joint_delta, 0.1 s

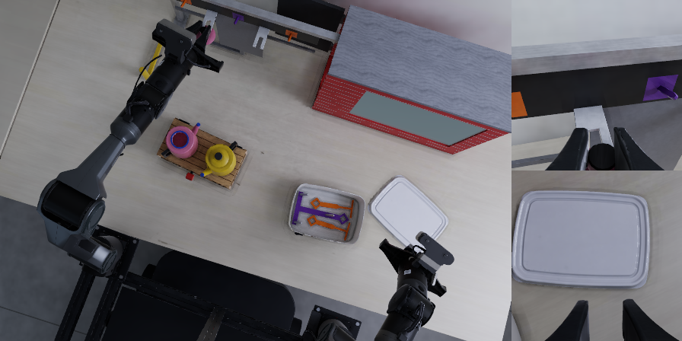R joints -19 65 -36 1 36 0, 250 -388 156, 48 -17 -86, -34 -94 -1, 21. L joints -8 105 -75 10 -6 -10, 547 223 257, 93 -14 -33, -14 -99 1, 17. Camera 180 -35 1232, 12 4 -99, 34 -94 0

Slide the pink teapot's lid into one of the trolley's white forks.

R500500500500500500501 L504527460538512460485
